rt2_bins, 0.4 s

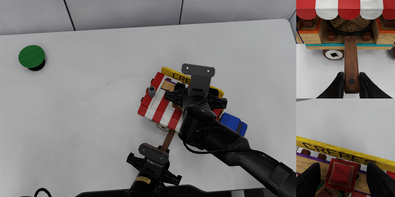R 360 -153 219, 68 -16 -71, -23 -97 0, 54. L 229 -65 103, 72 -40 -57, -48 -88 0, 17. Camera 24 -13 940, 40 -2 -92, -6 -100 0

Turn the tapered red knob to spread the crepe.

0 124 129 132 128 128 128 109 128 128 128 128 128 128 255
